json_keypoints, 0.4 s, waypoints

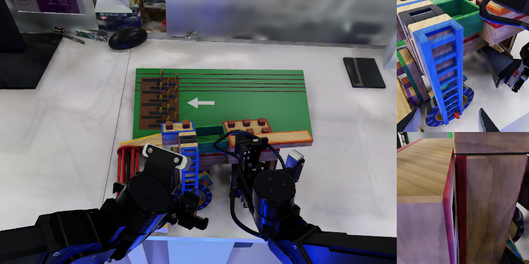R 376 -77 113, 92 30 -26, -26 -4 -97, 79. L 270 25 137, 72 -41 -56, -38 -91 16, 48. Camera -1 -2 701, 57 1 -82, 8 -100 4
{"right": {"points": [265.7, -113.8, 144.0, 388.6, -75.5, 161.3, 363.1, -79.3, 65.4]}, "left": {"points": [183.9, 73.4, 204.1, 257.3, -6.3, 142.2, 283.5, 55.7, 131.0]}}

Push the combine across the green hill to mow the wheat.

{"right": {"points": [264.7, -116.8, 185.7, 382.3, -78.9, 183.2, 366.9, -80.8, 126.4]}, "left": {"points": [159.8, 86.2, 221.4, 233.9, 8.2, 158.0, 260.0, 71.6, 148.3]}}
